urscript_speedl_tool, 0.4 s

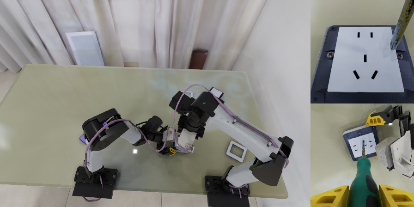R 135 674 280, -4 100 4, -93 -5 35, 29. L 102 871 309, 85 52 -9, -9 -2 -100, 86. Camera 895, 0 84 54, 100 0 0

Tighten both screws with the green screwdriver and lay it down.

speedl(in_tool([0.015, -0.001, 0.013, 0.00, 0.00, -0.06]), a=5) # right
rq_move(255) # right
speedl(in_tool([0.000, 0.000, 0.000, 0.00, 0.00, 0.00]), a=5) # left
rq_move(37) # left
